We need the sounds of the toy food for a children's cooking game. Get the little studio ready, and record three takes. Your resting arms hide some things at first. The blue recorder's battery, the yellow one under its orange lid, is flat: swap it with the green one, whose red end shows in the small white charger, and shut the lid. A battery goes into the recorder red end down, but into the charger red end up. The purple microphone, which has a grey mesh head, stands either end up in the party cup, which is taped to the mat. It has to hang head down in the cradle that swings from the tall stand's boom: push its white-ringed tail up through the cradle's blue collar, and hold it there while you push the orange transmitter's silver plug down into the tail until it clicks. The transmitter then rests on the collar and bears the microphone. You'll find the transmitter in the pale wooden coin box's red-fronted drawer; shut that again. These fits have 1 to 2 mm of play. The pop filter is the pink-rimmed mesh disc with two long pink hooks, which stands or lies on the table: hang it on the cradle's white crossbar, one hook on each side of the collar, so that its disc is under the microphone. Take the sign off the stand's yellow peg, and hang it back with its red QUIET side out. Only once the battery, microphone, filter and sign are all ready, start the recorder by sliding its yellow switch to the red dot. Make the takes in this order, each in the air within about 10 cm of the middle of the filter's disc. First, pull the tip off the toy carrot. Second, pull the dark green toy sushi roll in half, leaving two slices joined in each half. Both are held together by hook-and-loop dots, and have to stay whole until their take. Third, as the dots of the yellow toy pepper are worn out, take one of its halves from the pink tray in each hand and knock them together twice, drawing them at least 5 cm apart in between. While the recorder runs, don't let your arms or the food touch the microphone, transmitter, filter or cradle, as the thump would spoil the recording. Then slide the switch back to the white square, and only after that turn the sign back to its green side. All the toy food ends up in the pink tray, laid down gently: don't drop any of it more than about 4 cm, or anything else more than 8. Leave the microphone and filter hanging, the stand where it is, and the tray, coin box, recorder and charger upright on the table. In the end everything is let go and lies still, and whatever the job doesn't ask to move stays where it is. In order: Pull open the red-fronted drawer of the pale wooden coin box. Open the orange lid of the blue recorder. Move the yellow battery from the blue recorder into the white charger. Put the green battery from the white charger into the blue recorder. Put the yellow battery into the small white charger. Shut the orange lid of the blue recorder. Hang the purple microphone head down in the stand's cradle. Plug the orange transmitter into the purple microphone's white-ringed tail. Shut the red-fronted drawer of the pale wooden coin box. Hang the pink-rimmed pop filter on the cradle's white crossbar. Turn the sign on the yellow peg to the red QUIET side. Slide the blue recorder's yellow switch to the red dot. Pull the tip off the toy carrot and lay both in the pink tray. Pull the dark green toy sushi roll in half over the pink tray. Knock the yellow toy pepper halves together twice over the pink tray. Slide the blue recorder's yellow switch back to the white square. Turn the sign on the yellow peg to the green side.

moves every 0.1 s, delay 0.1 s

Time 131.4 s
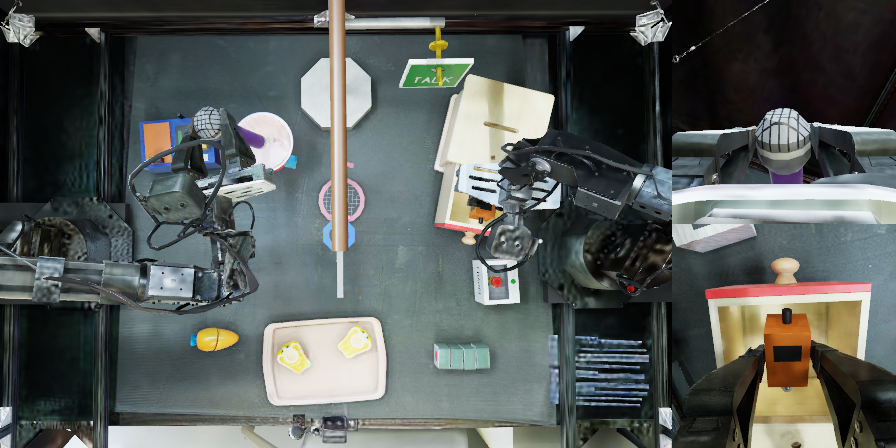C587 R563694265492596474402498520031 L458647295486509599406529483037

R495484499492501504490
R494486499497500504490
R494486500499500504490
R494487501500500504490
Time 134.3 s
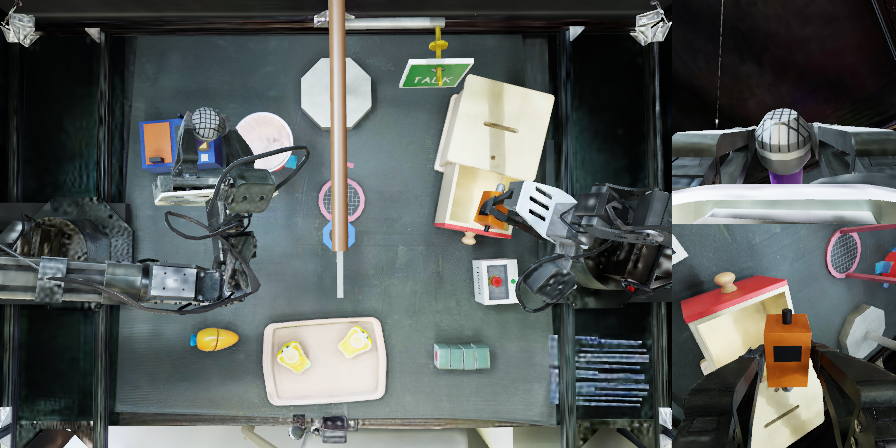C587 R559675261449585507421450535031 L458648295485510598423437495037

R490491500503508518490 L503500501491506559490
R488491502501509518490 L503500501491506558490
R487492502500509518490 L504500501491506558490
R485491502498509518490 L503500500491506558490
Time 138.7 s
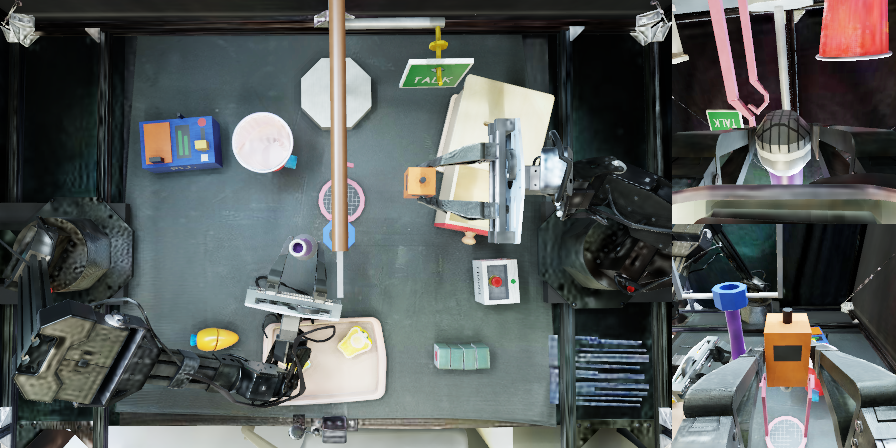C587 R524640268400499502502497600031 L487681254518496598598507483036

L501499498
hold
hold
hold
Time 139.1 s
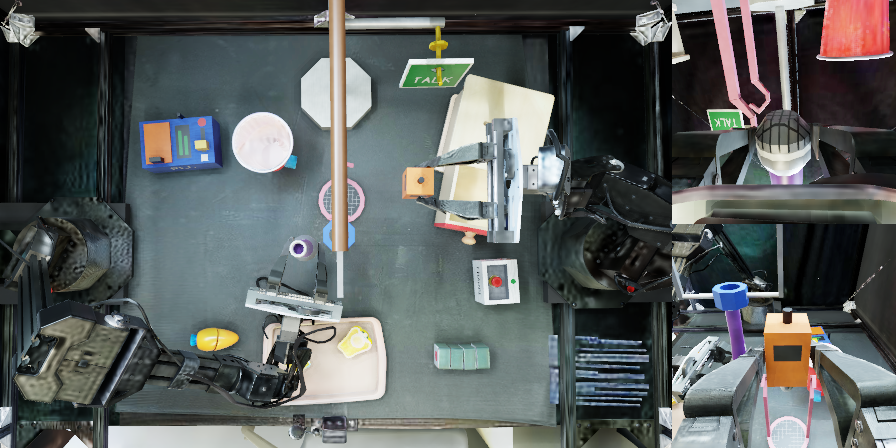C587 R523641268400499502502498600031 L487681253518496598598507482036

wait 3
L510500502
L520501505
L525501508
L523499511
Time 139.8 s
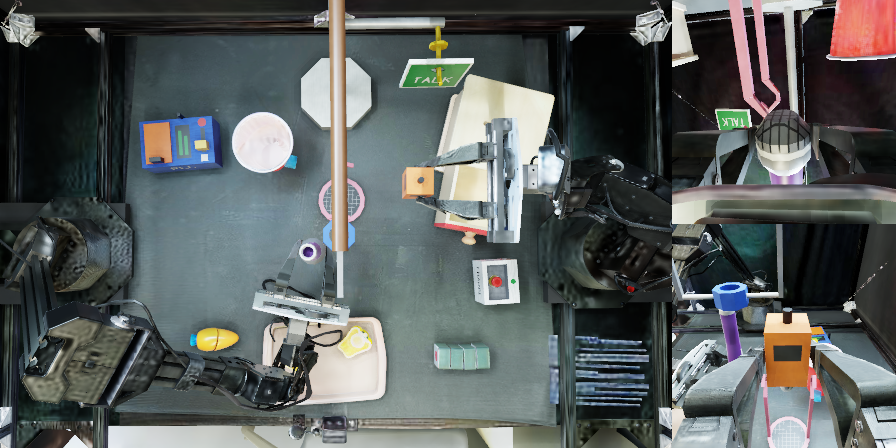C587 R523641268400499502502498600031 L491681252519497598598507481036

L517499511501498500490
L514498509
L513498508
L512497508
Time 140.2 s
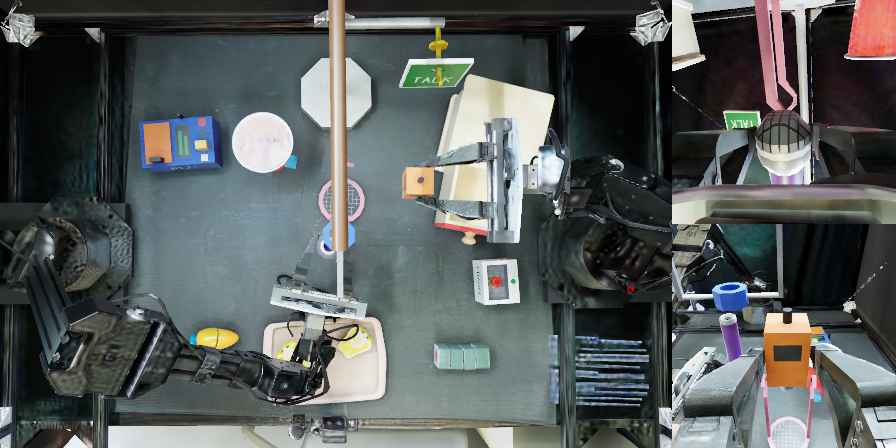C587 R523641268400499502502498600031 L497681254518496598598507482036

L510497508
L507497508
L503494508
L501491509
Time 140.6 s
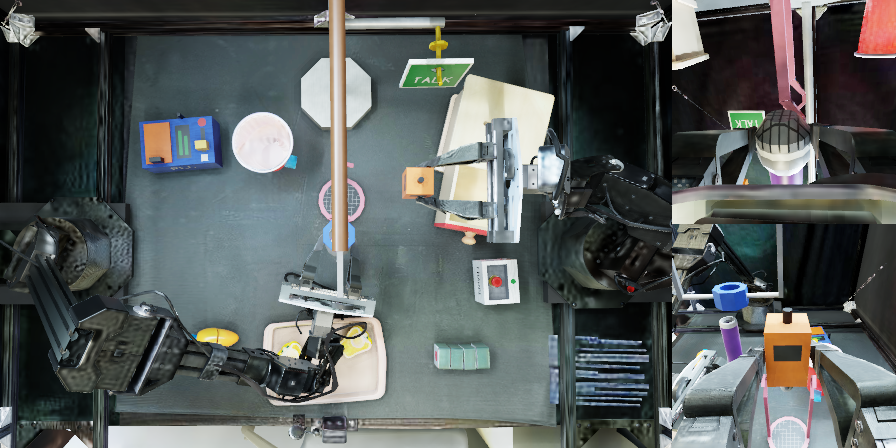C587 R523641268400499502502498600031 L500680255518496598598508482036

L501491509
L500492507
L499492507
L499492506
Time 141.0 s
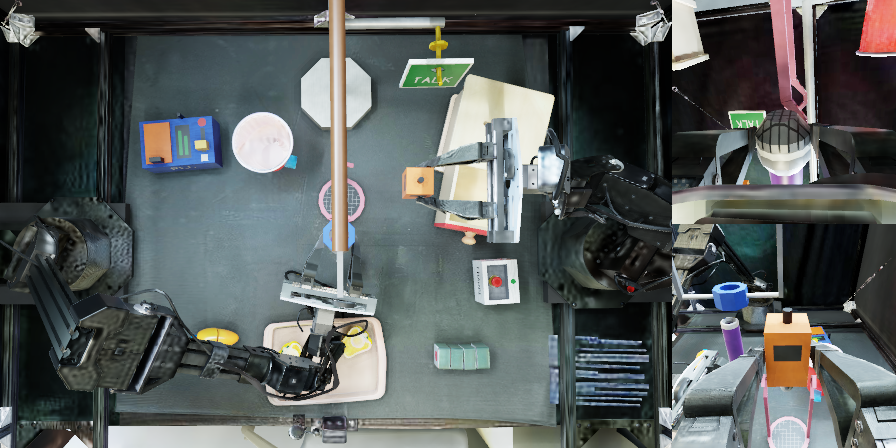C587 R523641268400499502502498600031 L500680256518496598598508482036

L499492506
L499492506
L499495505
L500497503
hold
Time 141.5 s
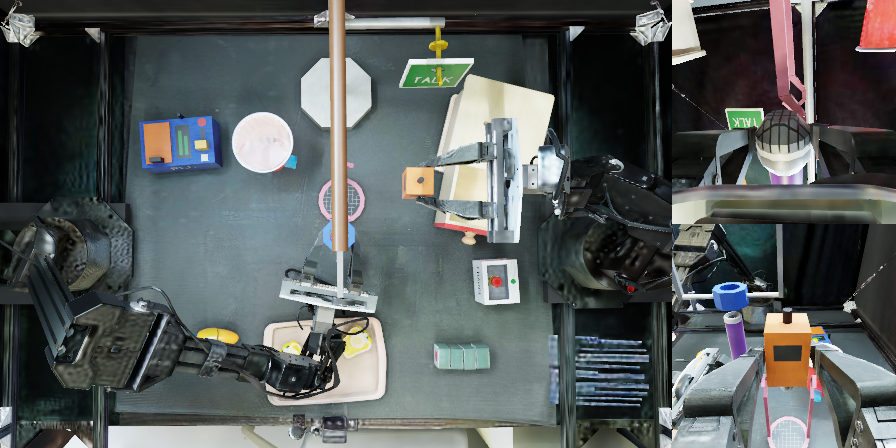C587 R523641268400499502502498600031 L500678257518496598598507483036

hold
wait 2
R496488492 L499498500
R491477484 L499496501
R487466475 L498496501
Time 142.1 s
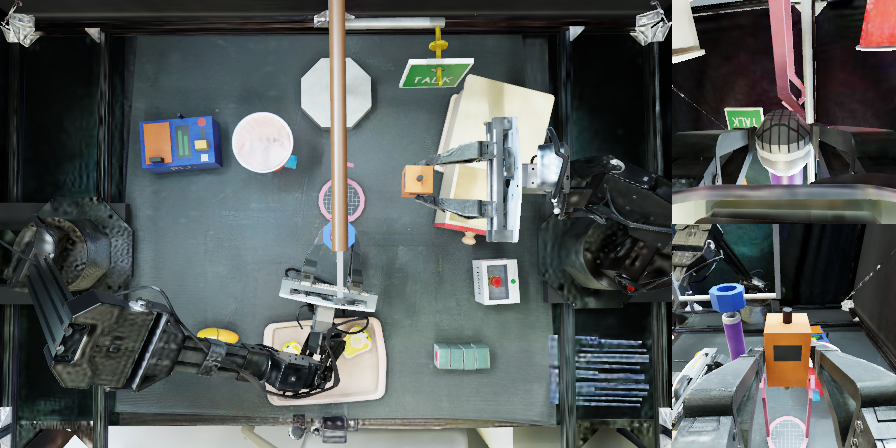C587 R523639268400500503503499600031 L500678258518496598598507483036

R490472479 L499497501
R490472481500499502490 L499498501
R488468480 L499497501501500499490
R486464475500499503490 L499497501
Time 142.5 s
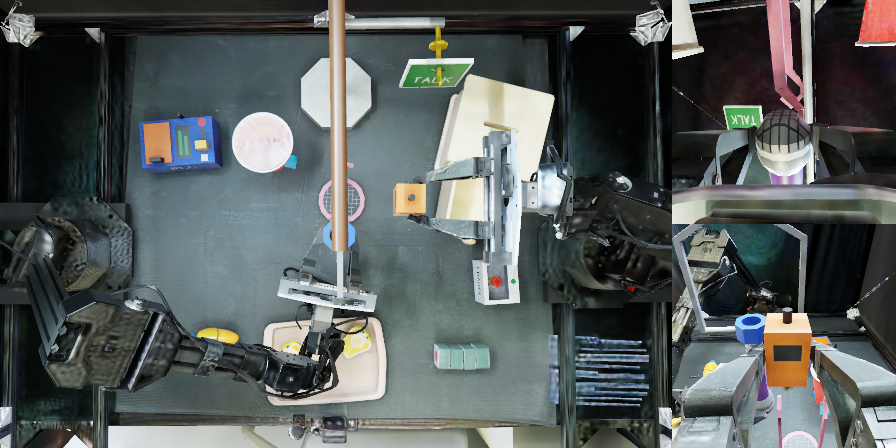C587 R518630261400499503503498600031 L500677258518496598598507483036

R490471480 L499498501
R482478485 L499498501
R472481488 L499496501
R468485486 L499496500
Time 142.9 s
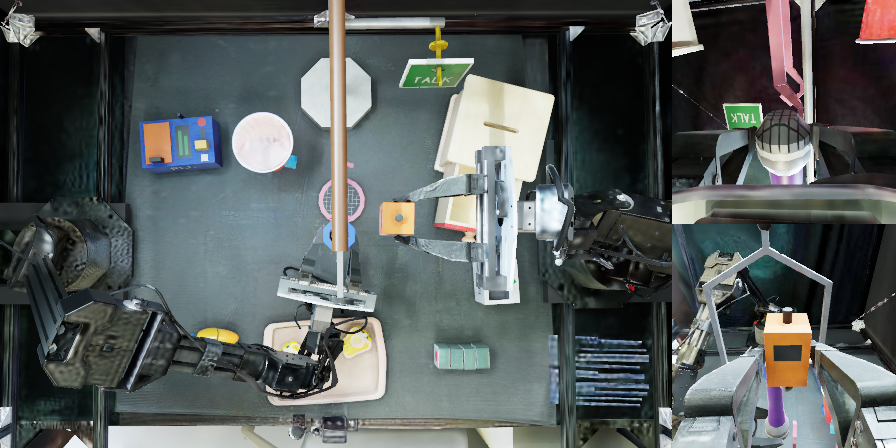C587 R513621256400497502503498600031 L500676258518495598598507482036

R468493489 L500496500
R472500494 L500496500
R476503497 L499497500
R484501496 L499496500
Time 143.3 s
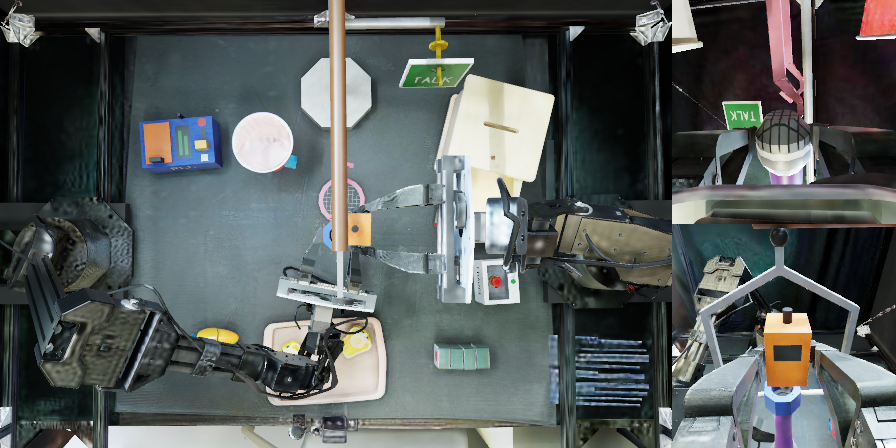C587 R502620253400498503503498600031 L500675258518495598598507482036

R492497495 L500495500
R497495495 L500493500
R499495495 L500491500
R500496495 L500490500
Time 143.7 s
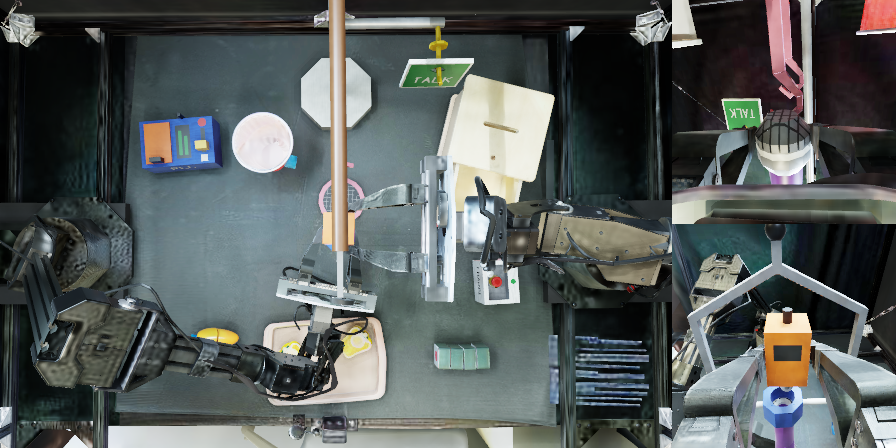C587 R499621254400498503503499600031 L500673258518495598598507482036

R500495495 L500492500
R500495495 L500492499
R500496496 L501493499
R501497497 L501492499499499499490
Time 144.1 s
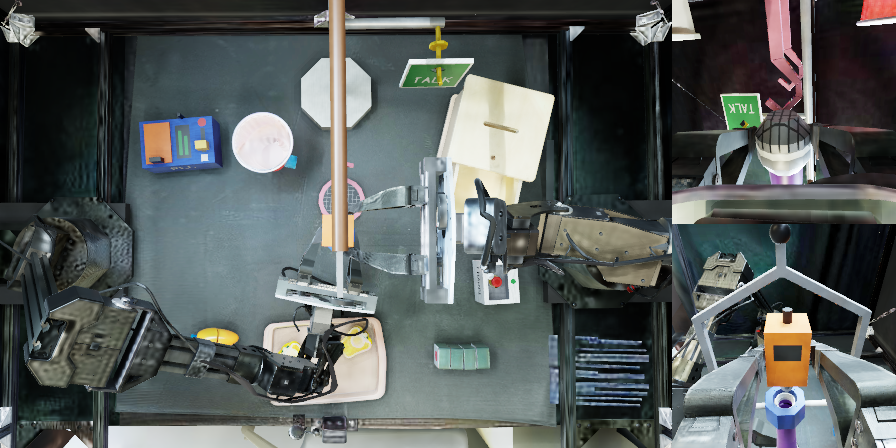C587 R499621253400498502502499600031 L500671258518495598598507483036

R501498499 L501493499
R501498500 L501492499
R501498501 L501493499
R501498500 L501495499
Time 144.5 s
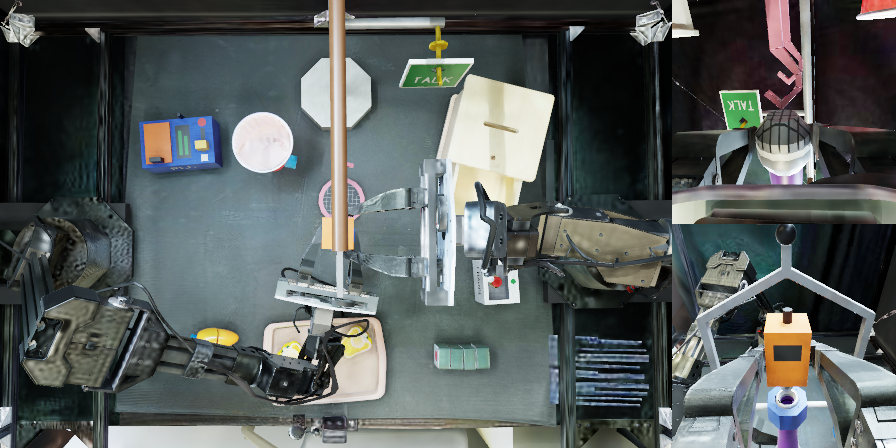C587 R499621252400498502502498600031 L500669258517495598598507483036

L501496499
L501498499
L501498499
L501498500
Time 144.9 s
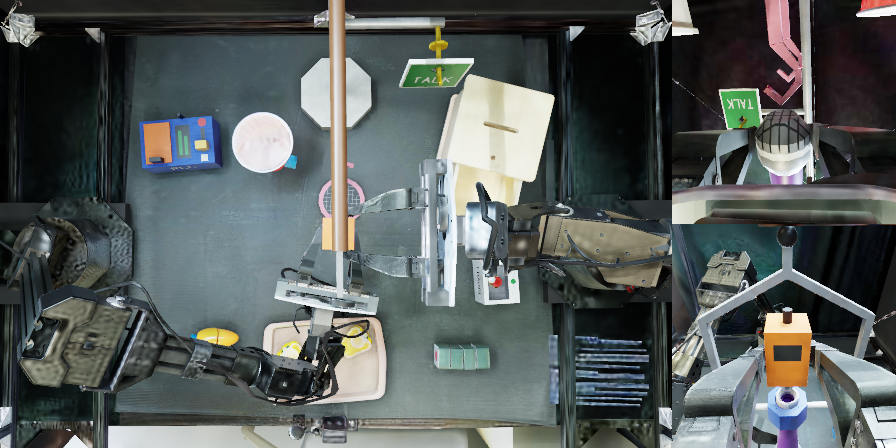C587 R499620252400497501502498600031 L500668258517495598598507483036

L501498499
hold
hold
hold
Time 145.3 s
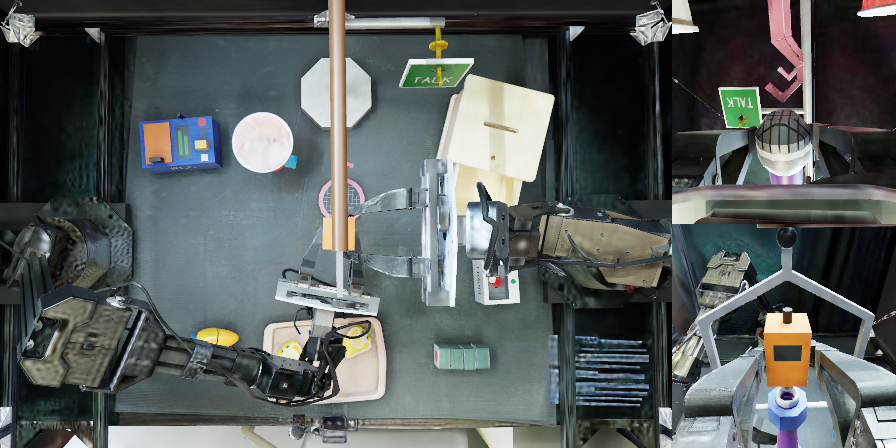C587 R499620252400497502502498600031 L500667258517495598598506483036

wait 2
R500507500
R499513501
R499514500
R499517500
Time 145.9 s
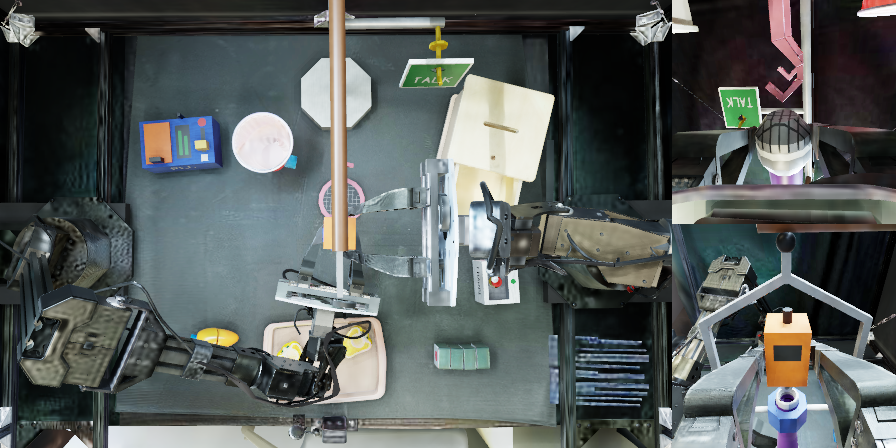C587 R499620252400495502502498600031 L500667258517495598598506483036

R499519500500500497490
R499521500500500497490
R498522500500500497490
R498518500
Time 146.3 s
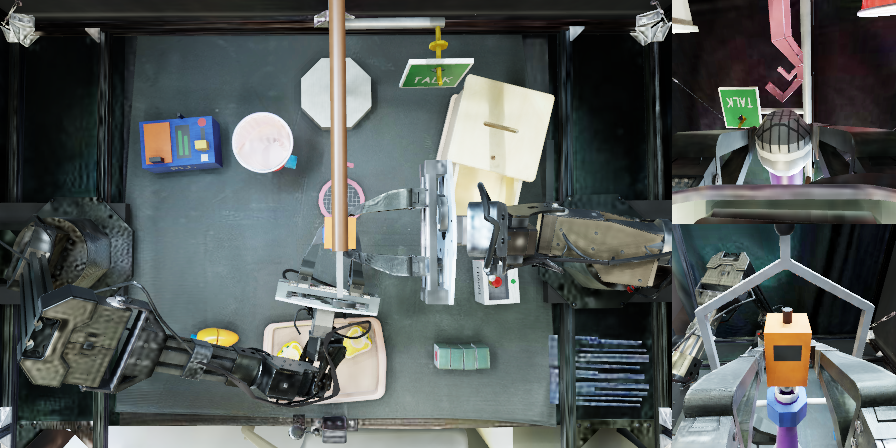C587 R499622252400495502502498600031 L500667258517495598598506483036

R499518499
R499517499
R499518499
R499517499
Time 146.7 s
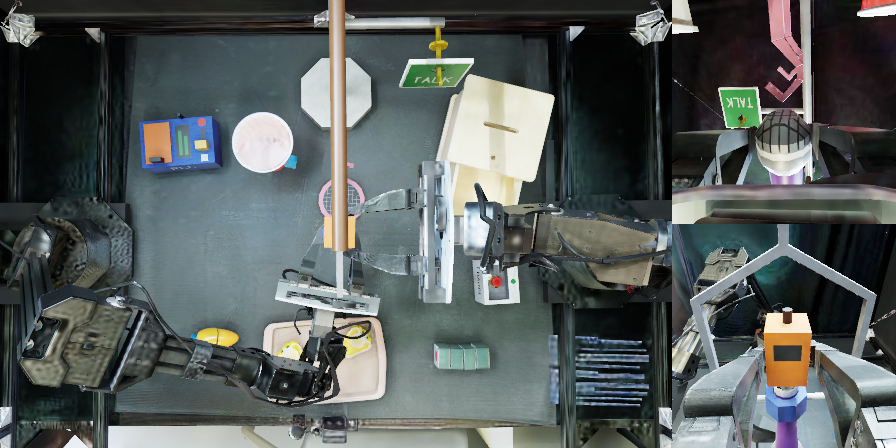C587 R499624253400495502502499600031 L500667258517495598598506483036

R499515499 L500498500
R499514499500500499490 L500497501
R499514499 L500498500
R499514499 L500498500
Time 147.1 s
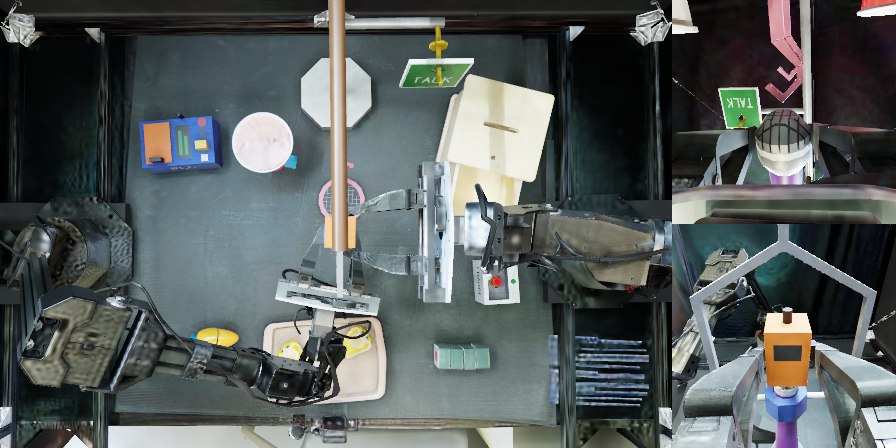C587 R499624253400493502502499600031 L500667258517496598598506484036

R499513498500499497490 L500498500
R499512499500499497490 L500497500
R500508500 L500497500
R500504500 L500497500
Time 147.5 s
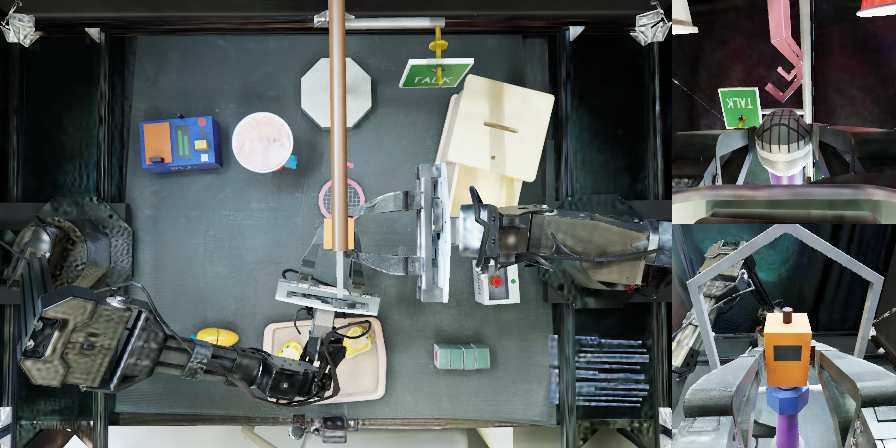C587 R499627252400495502502498600031 L500667258517496598598507484036

R500504501 L500497500
R500504501 L500497500
R500504501 L500497500
R500504501
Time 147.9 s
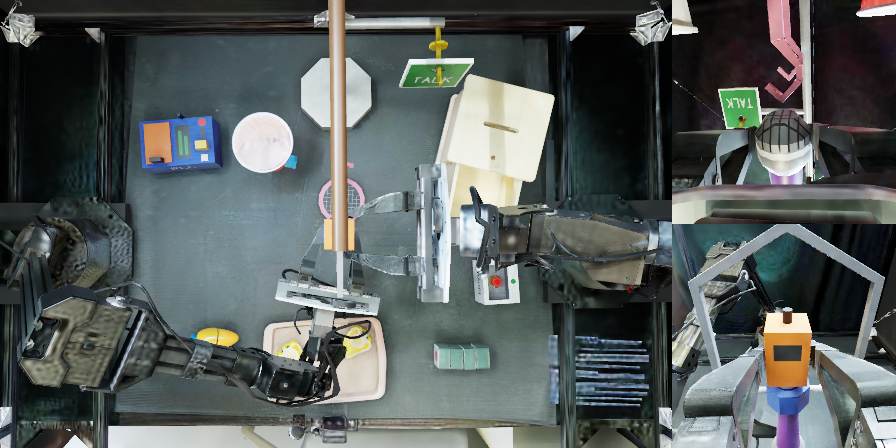C587 R499627252400495501501498600031 L500667258517496598598507484036

R500502501
R500502501
R500502501
hold
hold
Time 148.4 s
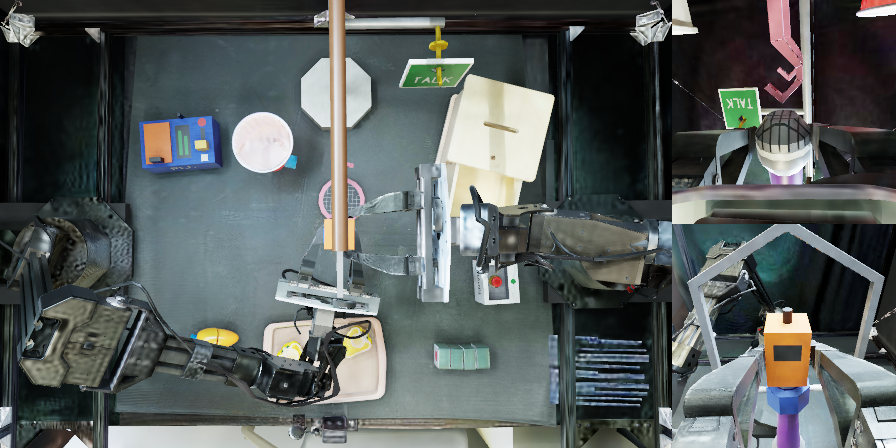C587 R499627252400495501501499600031 L500668258517496599598507484036

hold
L500501500501500500490
L500503500
R500500500 L500506500501501501490
L499506500
L500508500
L500509500
L499509500
L500508500
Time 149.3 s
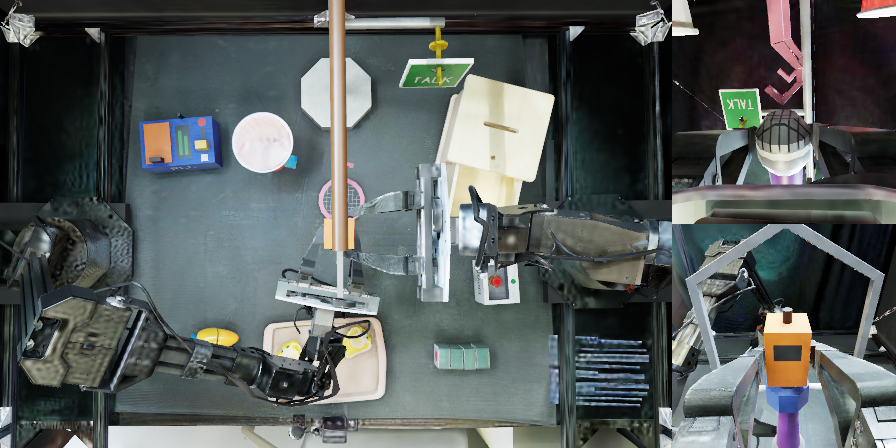C587 R499627252400495501501499600031 L500668258517496598598507483036

L500508500501500500490
L500509500
L500508500
L500508500
L500507500
L500507499
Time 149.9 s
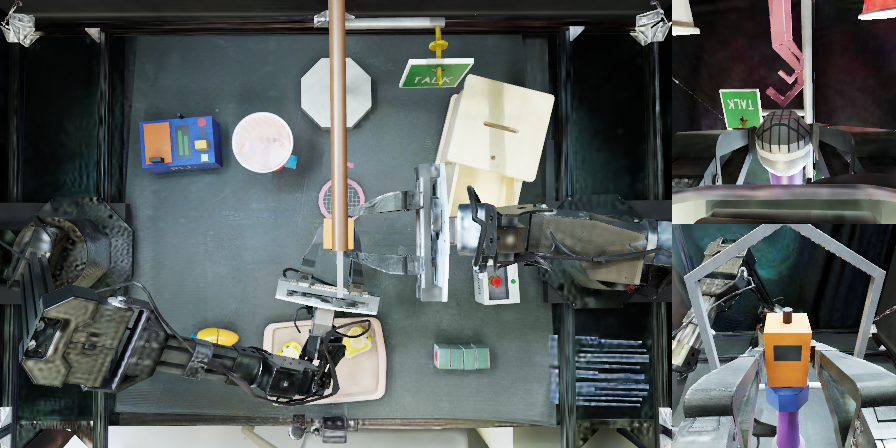C587 R499628252400496501501499600031 L500669258517495598598506483036

R501498500 L499506499
R500497499 L499504499
R500497500 L500503499
R500497500 L500503499
R500497500 L500503500
R501496500 L500503500
R501496500 L500502500
R501496500 L500502500
R501496500
R500497500
R501496500
R500497500
R500497500
R500497500
R500499500
R500501500
hold
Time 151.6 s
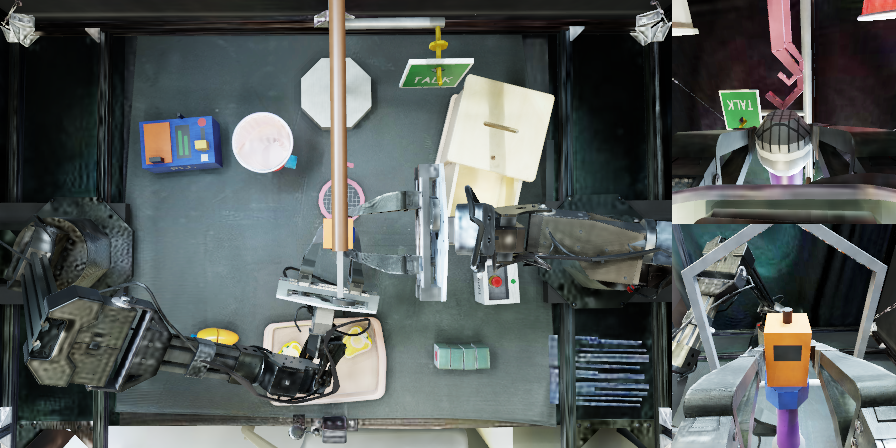C587 R499629252400497502502499600031 L500669258517494598598506483036

hold
hold
hold
R499501499500500500517 L499500500499500500525
R499500500501500500517 L500500500500500500525
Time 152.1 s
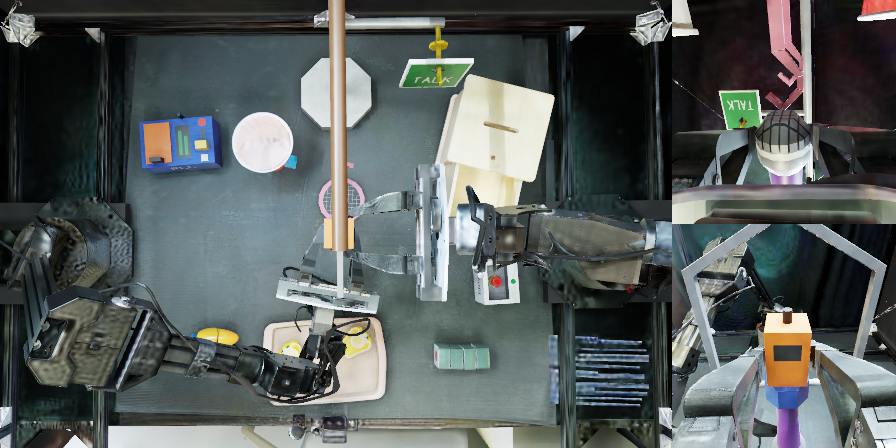C587 R499629252400496502502499600032 L500670258517494598598507484038

R499500500500500500515 L500500500500500500521
L500498500
L500496500
L500496500
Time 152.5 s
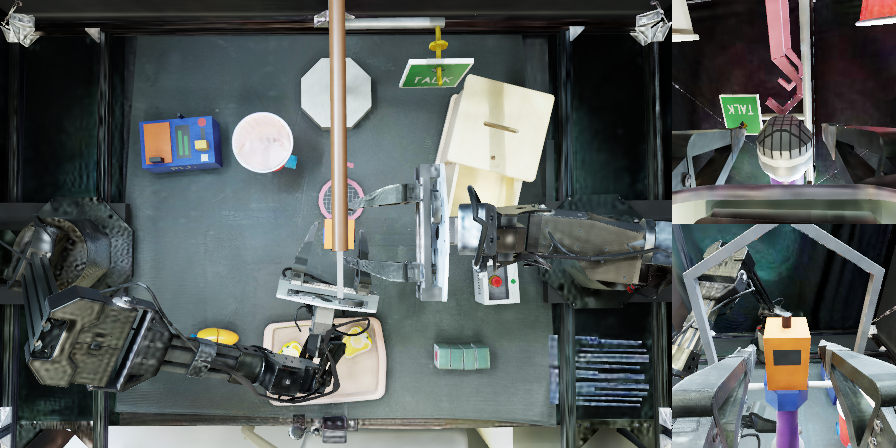C587 R499628252400495502502499600047 L500671258517496598598507483059

L500497500
R514498500 L499499493
R529495499501500501500 L498501485
R531496500 L499501483
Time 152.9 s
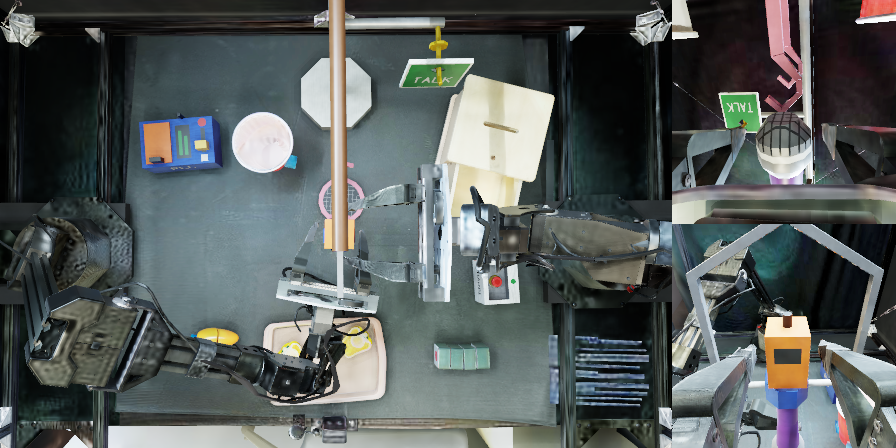C587 R501627252400495501501498600047 L500670258517495598598507484059

R533504500502501499492 L499502480
R537511500502501496492 L498502479
R529513500502501496494 L498502484
R524521500507502491495 L498502481
